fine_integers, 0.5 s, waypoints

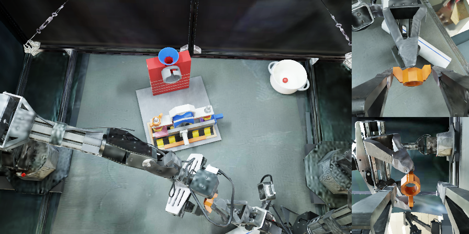R -114 -70 166, 40 90 15, 0 17 -99, 50. L -113 -58 180, -35 -68 -64, -92 38 9, 49. Camera -180 24 943, 36 2 -93, 5 -100 0
-11372,-7028,16608,-13797,3463,-2892,5047,-11300,-5795,18022,13314,-18995,5101,4903

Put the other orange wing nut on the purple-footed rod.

-11462,-6182,17603,-13630,3611,-2686,5026,-11298,-5781,18043,13306,-18998,5106,718
